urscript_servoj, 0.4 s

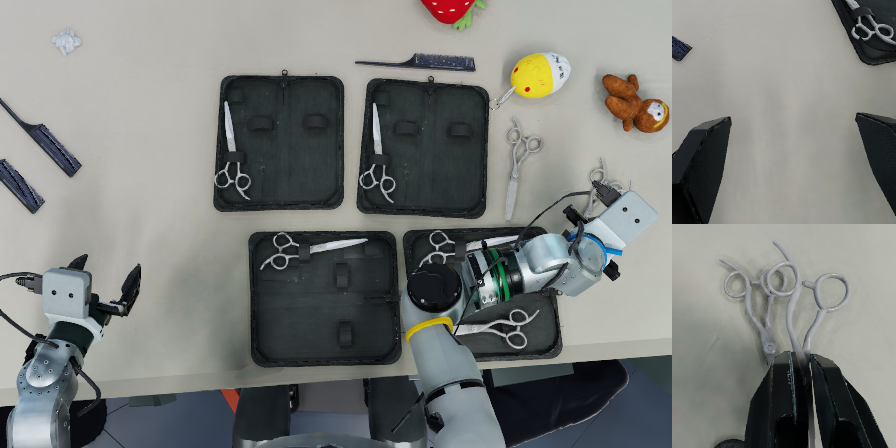R joints -78 -2 -91 -3 -93 46 42, 269 -426 53, 39 -61 -69, -80 -60 8, 11. L joints 27 57 47 -32 -58 50 -13, 267 273 92, 81 -22 -54, -26 -97 0, 70. Camera 152 -9 845, 19 -4 -98, -9 -100 2
servoj([-1.3625, -0.0397, -1.5823, -0.0475, -1.6290, 0.8009, 0.7310]) # right
rq_move(220) # right
servoj([0.4670, 0.9998, 0.8158, -0.5534, -1.0128, 0.8666, -0.2337]) # left
rq_move(36) # left

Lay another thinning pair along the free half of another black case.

servoj([-1.3638, 0.0866, -1.4460, -0.0375, -1.6007, 0.8130, 0.7516]) # right
rq_move(255) # right
